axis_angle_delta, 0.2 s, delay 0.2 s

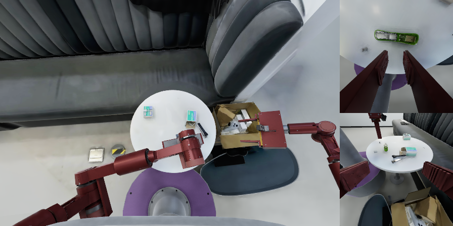R 405 -353 127, 7 88 -47, 100 -8 1, 92. L 326 -51 86, 0 0 -100, 22 -98 0, 24. Base. Head 0 69. Camera 225 0 824, 36 0 -93, 1 -100 0

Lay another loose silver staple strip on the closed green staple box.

right position: 0.0 0.0 0.0; rotation: -0.11 -0.99 -0.10 0.1
left position: -4.0 -3.3 -3.8; rotation: -0.04 -0.09 1.00 1.3; gripper: 2.4
base: 0.0 0.0 0.0
